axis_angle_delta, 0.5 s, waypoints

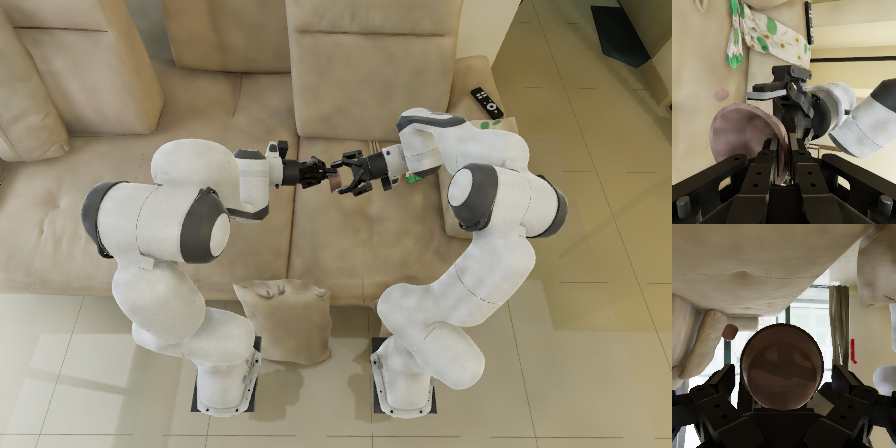R 486 -50 227, -20 95 -24, -98 -20 1, 85. L 484 -36 254, 20 -93 -30, 6 -29 95, 8. Camera -184 -37 1194, 47 -1 -88, 0 -100 2

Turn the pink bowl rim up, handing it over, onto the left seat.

right position: 9.0 -16.3 1.5; rotation: -0.44 -0.69 0.57 33.5; gripper: 8.5
left position: -0.3 8.5 -5.2; rotation: 0.98 0.21 0.00 26.1; gripper: 0.0
